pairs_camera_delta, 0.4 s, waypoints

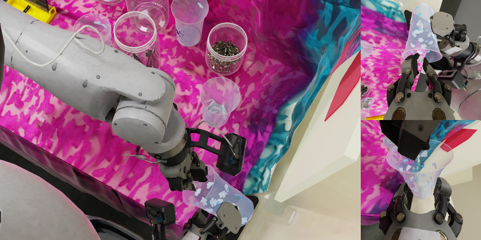R 83 171 821, 57 -73 37, 55 0 -83, 69. L 21 123 797, 30 58 76, -21 81 -54, 8. Camera 946, 0 -32 -95

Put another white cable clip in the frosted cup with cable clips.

R: position x=+0 y=+0 z=+0 rotation rx=+0.0 ry=+0.0 rz=+0.1 grip=-40 | L: position x=+3 y=+4 z=+2 rotation rx=+0.1 ry=+0.2 rz=+0.3 grip=+15
